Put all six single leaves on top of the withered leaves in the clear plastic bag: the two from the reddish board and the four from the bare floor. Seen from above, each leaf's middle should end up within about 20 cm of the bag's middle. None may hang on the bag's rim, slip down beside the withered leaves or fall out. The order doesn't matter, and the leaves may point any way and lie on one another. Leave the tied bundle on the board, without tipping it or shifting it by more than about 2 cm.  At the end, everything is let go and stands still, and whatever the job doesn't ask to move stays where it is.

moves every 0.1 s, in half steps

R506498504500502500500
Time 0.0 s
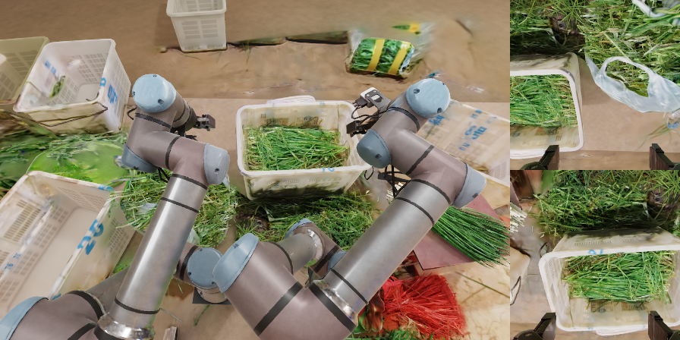C556 R581657388501588547400499503088 L447654393503587549400502503087

R529496510498508502500
R562492521495520506500
R605488536491532511500
R652488548487546515500
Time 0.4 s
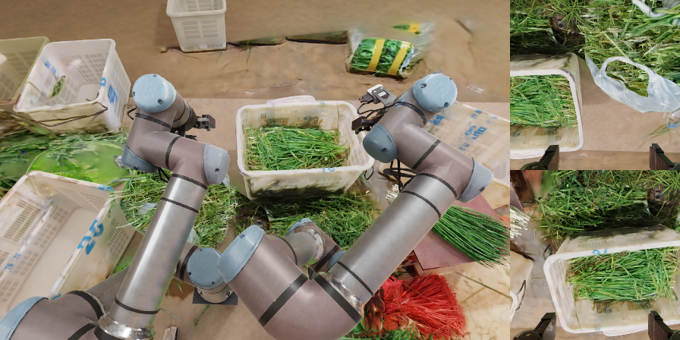C556 R587656390501589545400497509088 L447654393503587549400502503087

R698494560484558519500
R742504565480570524500
R699508552483556517500
R729522550482564520500
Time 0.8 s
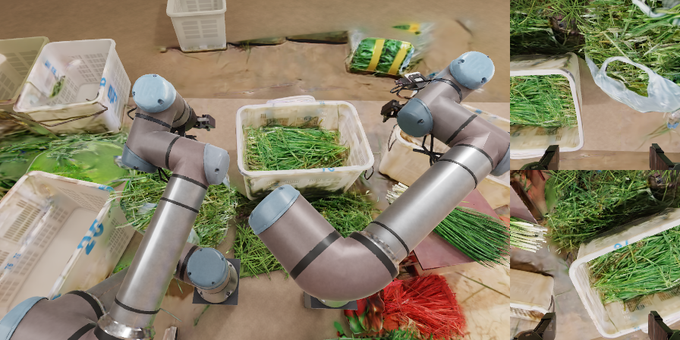C556 R612656397504593537407490534088 L447654393503587549400502503087

R760542545480572520500
R714538535485558517500
R751560530481568518500
R783586521482576520500
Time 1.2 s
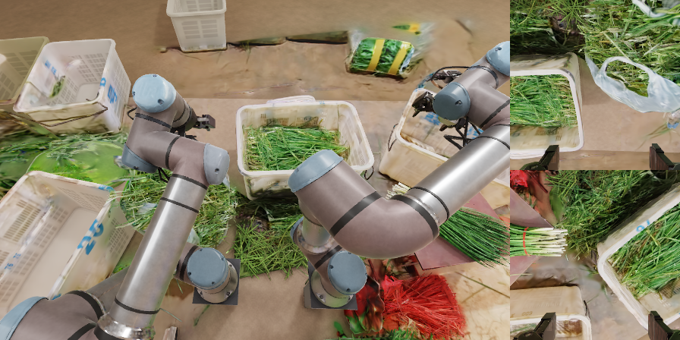C556 R640661402506596529420487559088 L447654393503587549400502503087

R730574513483562515500
R761602503481570518500
R693580498487552511500
R726610486485562513500
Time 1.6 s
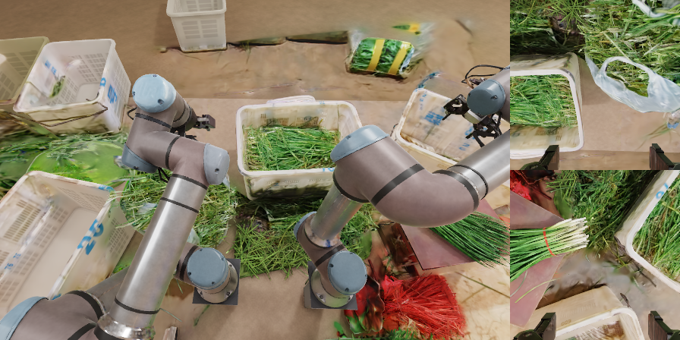C556 R669671403506598520440487579088 L447654393503587549400502503087

R753640472483570513500
R707618473485556511500
R723644460483564513500
R725662448483566513500
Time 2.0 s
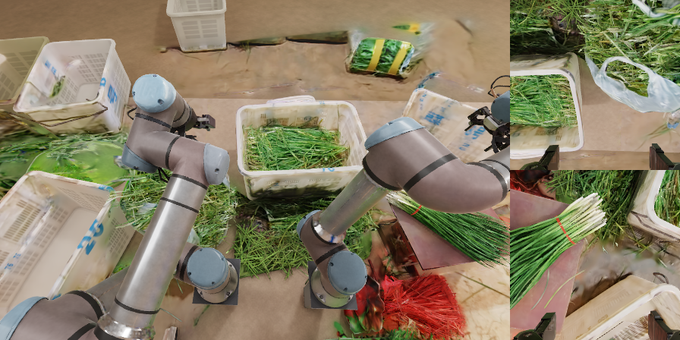C556 R696687400504599513463490592088 L447654393503587549400502503087

R677632456487552509500
R678648445485554509500
R668650438485552509500
R659652435485550507500
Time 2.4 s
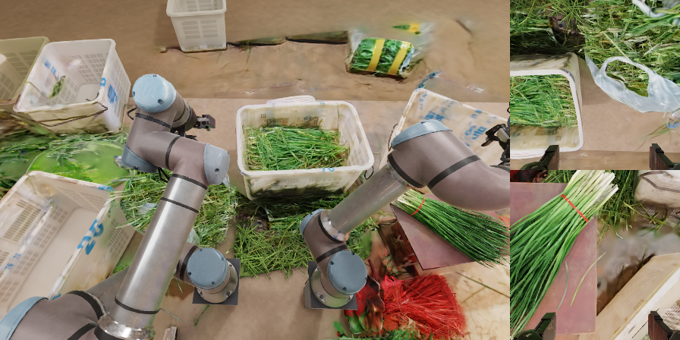C556 R718704394502600505486495599088 L447654393503587549400502503087

R637640437487546507500
R604610449490536505500
R567574464494524502500
R540544479496514502500
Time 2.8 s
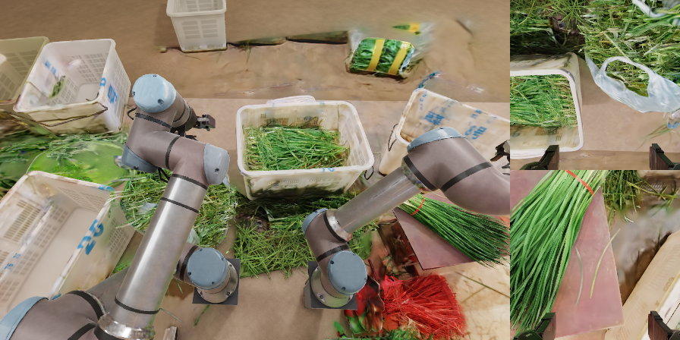C556 R732718388500600501502499600088 L447654393503587549400502503087

R521522488498506500500
R511510493
R506506498
R504502498
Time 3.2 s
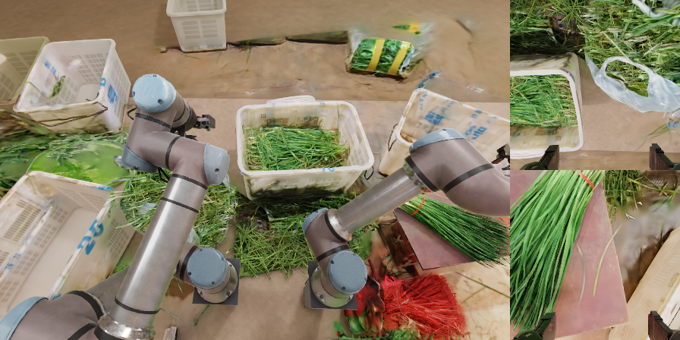C556 R733720387500600500504500600088 L447654393503587549400502503087

hold
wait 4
L494502500
L480512502498498502500
L456524504495496506500
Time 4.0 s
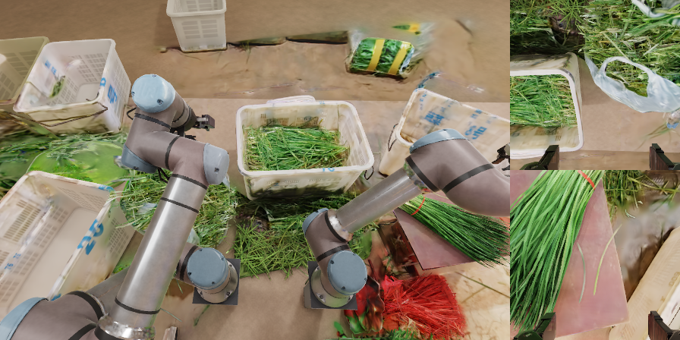C556 R734721386500600500504500600088 L446654393503587548400502503087

L426542504491494511500
L392560503487492515500
L359576495483490517500
L328594482479488518500
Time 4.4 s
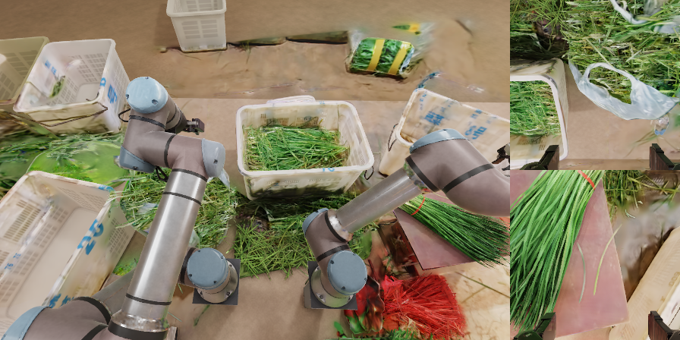C556 R734721386500600500504500600088 L434660393496590544400496499087

L300608464475486518500
L278622440471484516500
L325596446477488512500
L317604423475488510500
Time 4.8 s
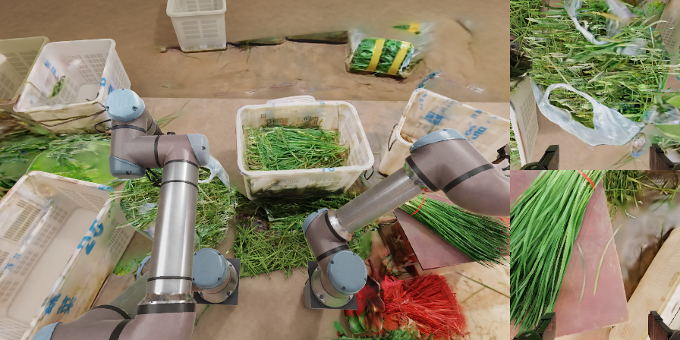C556 R734721386500600500504500600088 L411673388487593534401489494087

L309614395472488506500
L292630360468486505500
L334606381474488502500
L334614353474488498500
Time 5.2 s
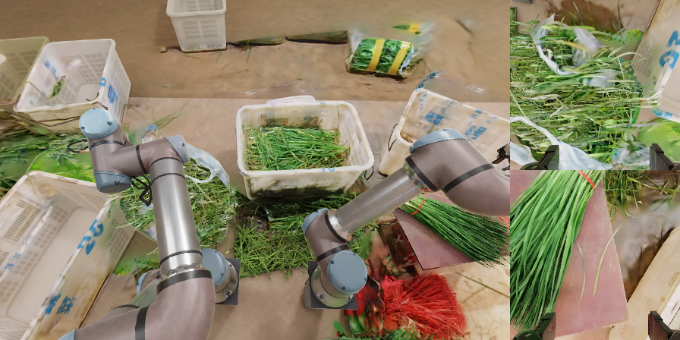C556 R734720387500600500504500600088 L388687375483596522402485491087

L339618326473486494500
L376594356479490494500
L378604327479488492500
L388610304481488487500
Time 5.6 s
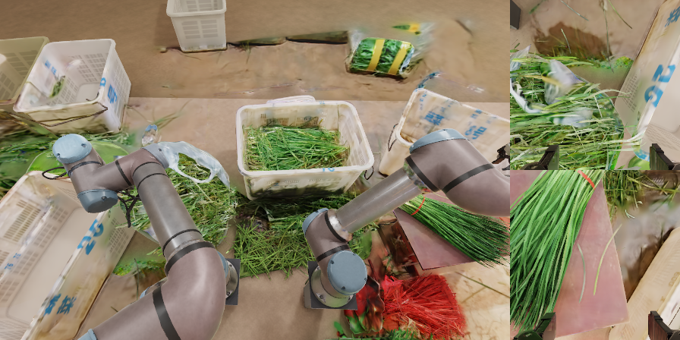C556 R734720386500600500504500600088 L371699356485598512402486487087

L415590340485490489500
L423596318485490487500
L436600305487490485500
L449604287487490483500
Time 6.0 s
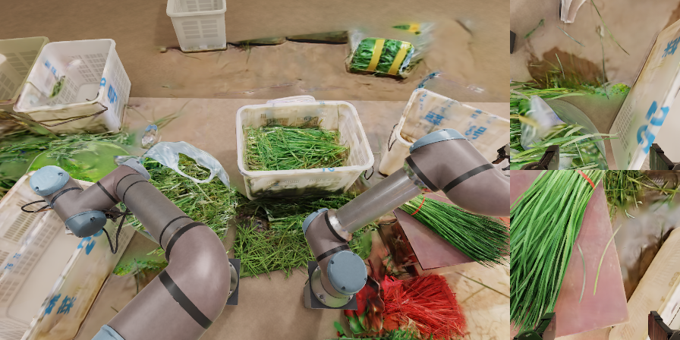C556 R734720386500600500504500600088 L360711334490599505402491484087

L462604282489490483500
L479596295493490483500
L493584320495492484500
L502568353497492486500
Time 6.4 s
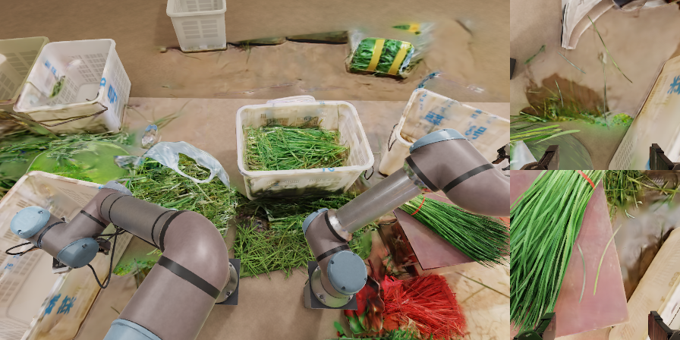C556 R734720386500600500504500600088 L357723310496600501402497480087

L505550393497494490500
L504532431500496494500
L505520461
L502510480
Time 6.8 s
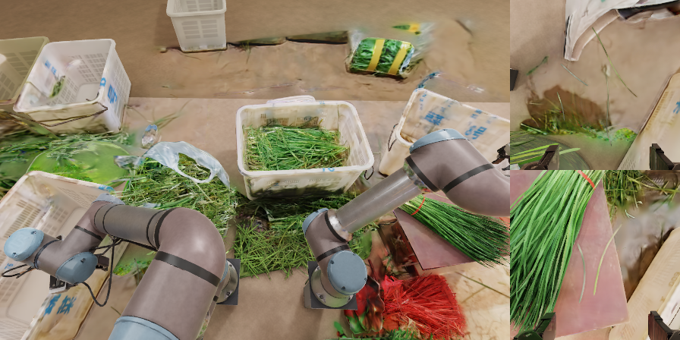C556 R734720386500600500504500600088 L357727300500600500402500478087

L501506490
L502504496
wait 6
L494504498
L482516497500498500500
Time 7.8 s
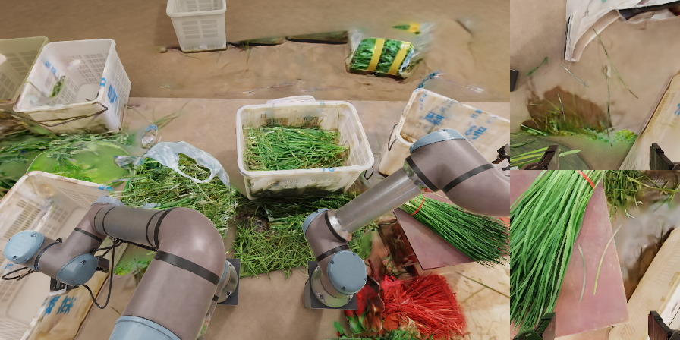C556 R734720386500600500504500600088 L357728299500600500403500478087

L463536493500494500500
L443562489500490500500
L420592480500486500500
L405624470500480500500
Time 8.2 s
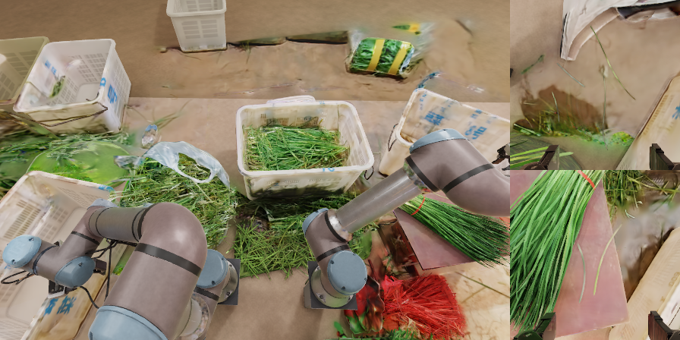C556 R734720386500600500504500600088 L352735297500600500403500474087

L394656458500476500500
L391688445500474500500
L396720428500472500500
L423676440500478500500
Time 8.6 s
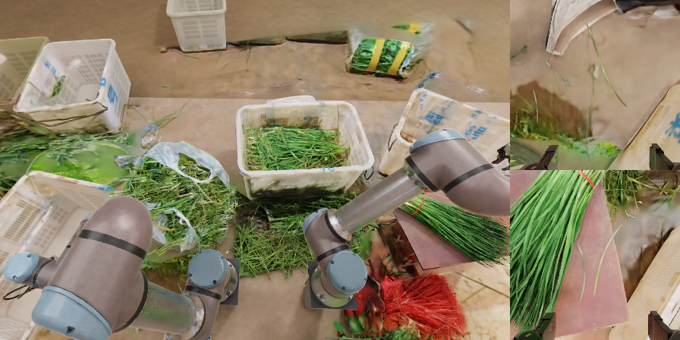C556 R734720386500600500504500600088 L339756292500600500406500465087

L436696429500476500500
L453716418500474500500
L468748404500472500500
L480702421500478500500
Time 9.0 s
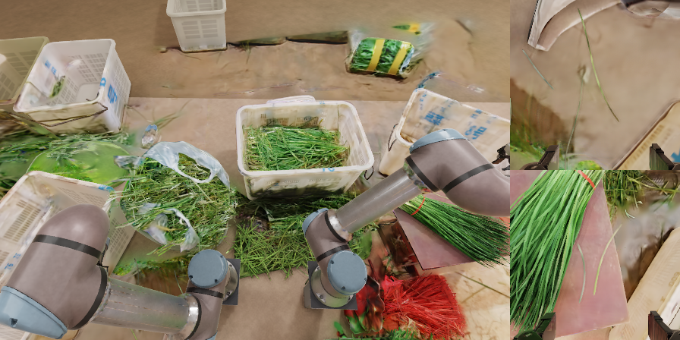C556 R734720386500600500504500600088 L332781282501600500411501455087

L499716414500476502500
L521726410500476502500
L542742402500474502500
L540692423500478500500
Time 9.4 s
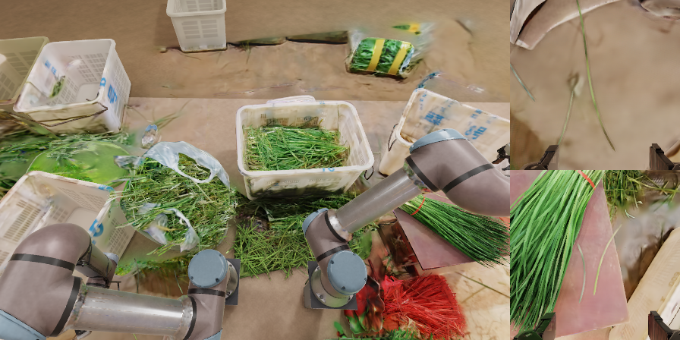C556 R734720386500600500504500600088 L334808272500600500416500447087

L556692423500478500500
L568682428500480500500
L579680431500480500500
L583668437500482500500
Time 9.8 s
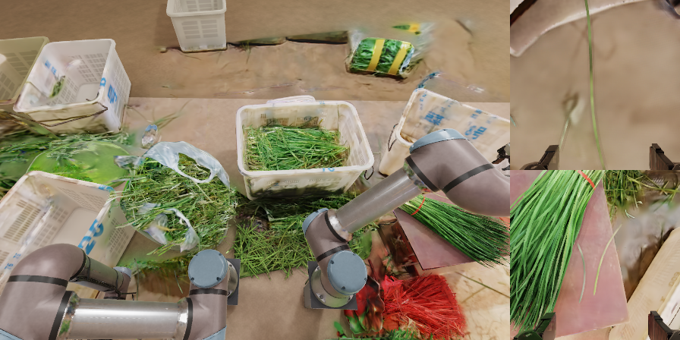C556 R734720386500600500504500600088 L341831263500600500420500439087

L578640450500484500500
L561604463500488500500
L542568477500492500500
L523538486
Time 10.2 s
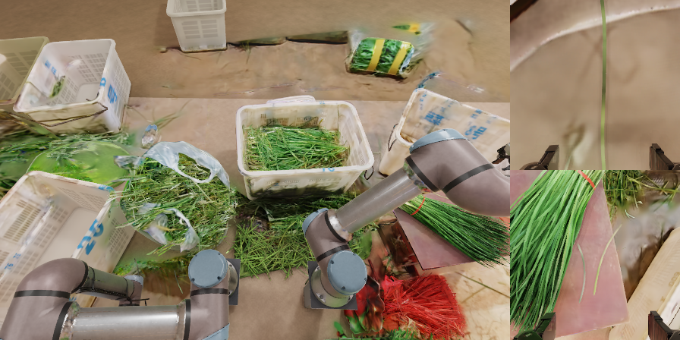C556 R734720386500600500504500600088 L349845258500600500424500435087

L511520493
L504510496
L502504498
hold
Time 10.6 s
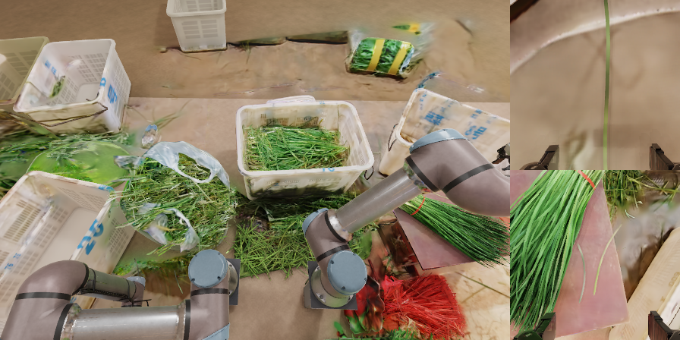C556 R734720386500600500504500600088 L350846257500600500424500435087

hold
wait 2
R500500500500500500460 L498506500500500500460
R500500500500500500460 L498512498500500500460
R500500500500500500460 L496518498500500500460
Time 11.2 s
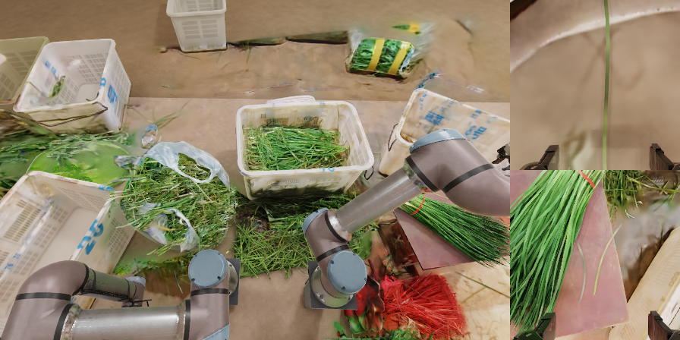C556 R734720386500600500504500600080 L350847257500600500424500435083

L496520498
R500500500500500500460 L496520498500500500460
R500500500500500500464 L498516498500500500460
R500500500500500500473 L498514498500500500471
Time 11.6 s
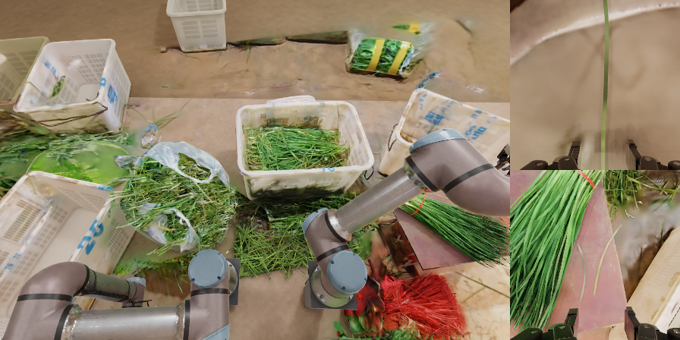C556 R734720386500600500504500600041 L350849257500600500425500434045

R500500500500500500473 L500514498500500500473
R500500500500500500486 L500514500500500500476
L500512500500500500488
L500512500
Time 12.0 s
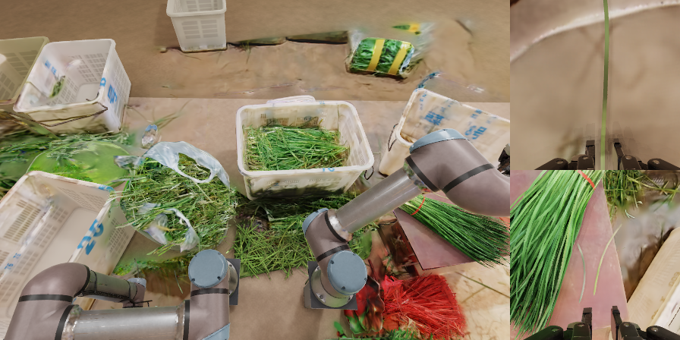C556 R734720386500600500504500600020 L350851257500600500425500434020

L500512500
L500510500
L500510500
L500508500
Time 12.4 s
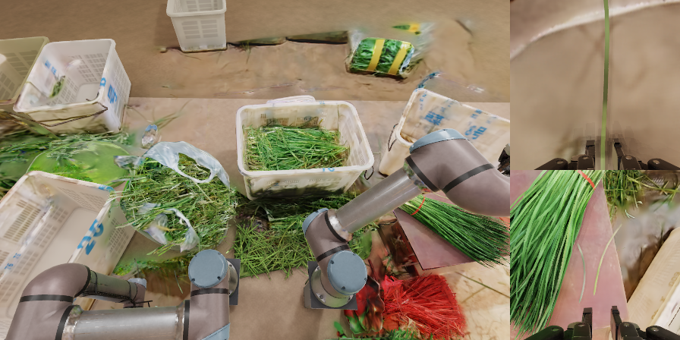C556 R734720386500600500504500600020 L350852257500600500425500434020

L500508500
L500508500
L500508500
L500508500
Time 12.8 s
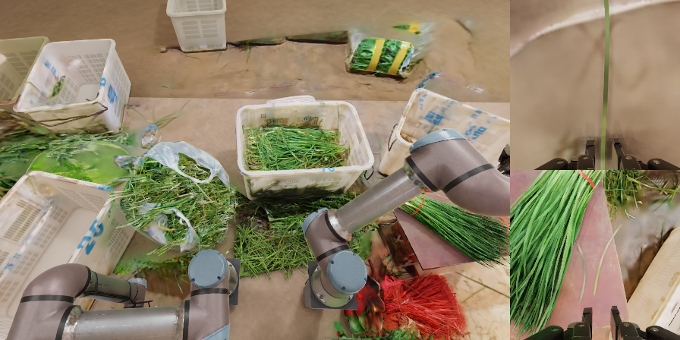C556 R734720386500600500504500600020 L350853257500600500425500434020

L502508500
L502508500
L500508500
L500506502
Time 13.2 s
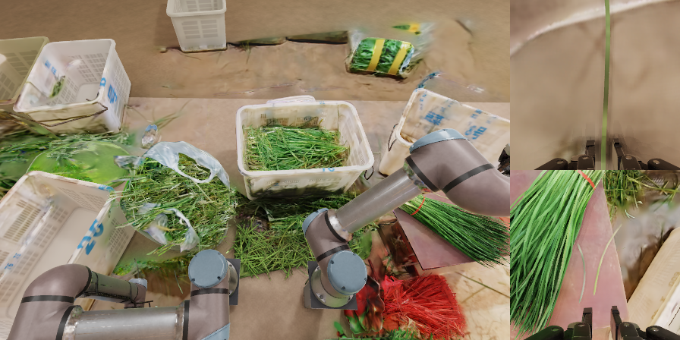C556 R734720386500600500504500600020 L350854257500600500425500434020

L500504502
L500504502
hold
hold
hold
L500500500
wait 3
L500496500
L502494502
L502494502
L502494502
L500494502
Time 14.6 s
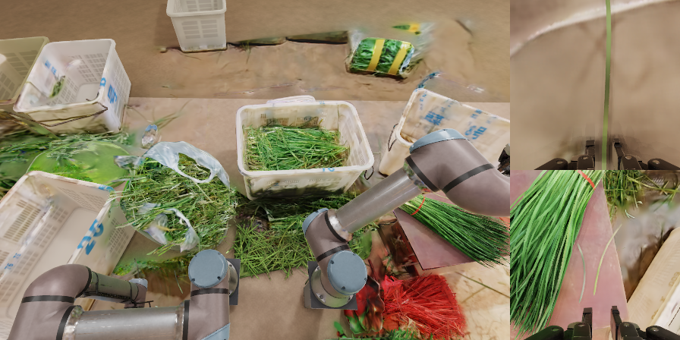C556 R734720386500600500504500600020 L350854257500600500425500434020

L498494500
L498496500
hold
hold
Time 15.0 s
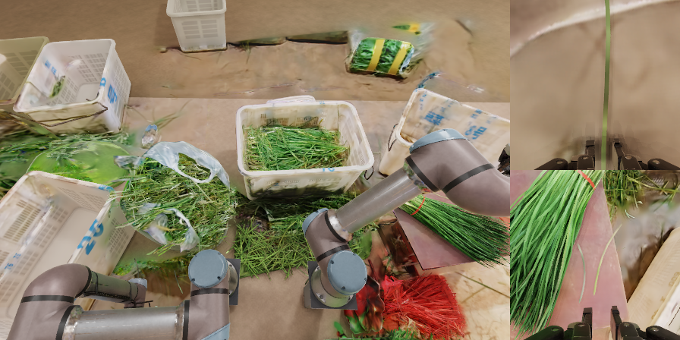C556 R734720386500600500504500600020 L350854257500600500425500434020

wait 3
L500502500
L500504500
L500504500
L500504500
L502504500
L502504500
hold
hold
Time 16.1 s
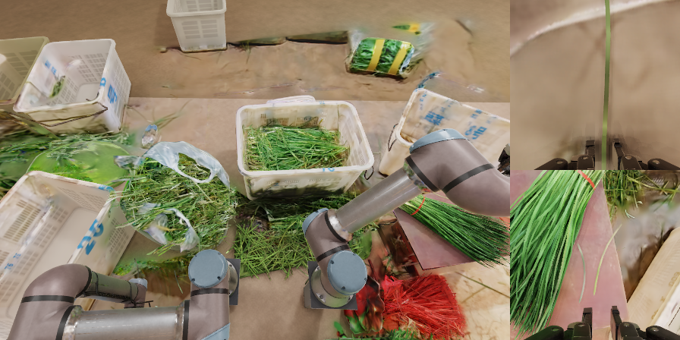C556 R734720386500600500504500600020 L350854257500600500425500434020

hold
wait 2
L500500500500500500483
L500500500500500500483
L500500500500500500483
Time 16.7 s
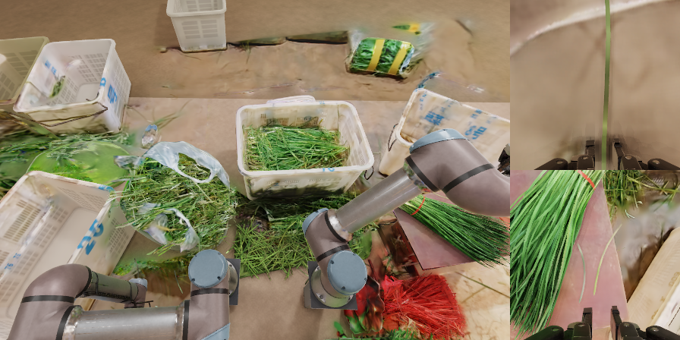C556 R734720386500600500504500600020 L350854257500600500425500434016

hold
L500500500500500500490
hold
hold
